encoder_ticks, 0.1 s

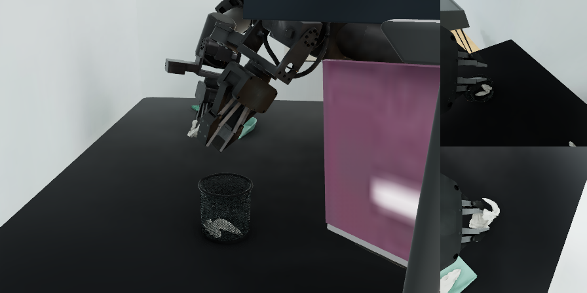R joints -50 -39 85 -113 -116 33 -70, 311 -47 56, 24 10 -97, 39 -92 0, 32. L joints 47 21 5 -158 -66 59 -62, 235 348 172, 54 15 -83, -56 -67 -48, 28. Camera 162 1009 401, 9 -94 -34, -100 -10 0
1474,1606,3010,761,725,2427,1247,32,2585,2282,2108,249,1292,2719,1348,28

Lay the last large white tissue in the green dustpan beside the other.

1485,1528,3012,701,747,2437,1277,30,2585,2282,2108,249,1292,2719,1348,29
